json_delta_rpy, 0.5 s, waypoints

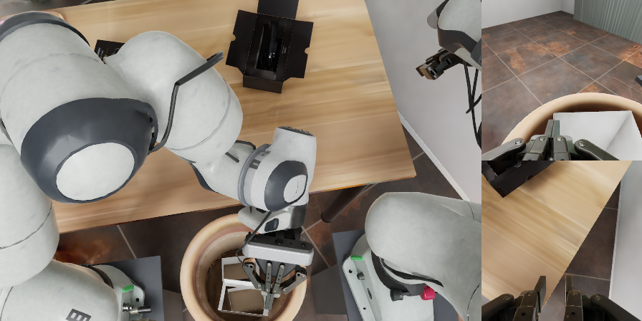R 352 -415 216, 24 17 -96, 56 -83 0, 26. L -50 -42 64, -79 24 -56, 29 96 1, 3. Camera -59 15 1013, 31 -4 -95, -13 -99 0

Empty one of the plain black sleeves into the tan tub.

{"right": {"position": {"x": 0.0, "y": 0.1, "z": 0.1}, "grip": 0.30}, "left": {"position": {"x": -0.5, "y": -1.1, "z": -0.5}, "rotation": {"roll": 0.0, "pitch": 0.2, "yaw": 0.0}, "grip": 0.29}}
